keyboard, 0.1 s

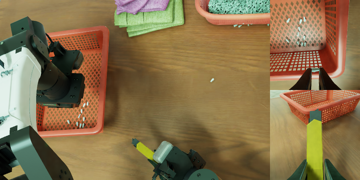R -166 773 199, -77 26 58, 60 0 80, 20. L -340 719 327, -2 100 3, 99 2 -14, 9. Camera 852, -24 88 41, 96 27 0

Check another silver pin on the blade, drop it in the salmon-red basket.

R> x20 L> a9 f18 w2 k1 q1 l1 x9
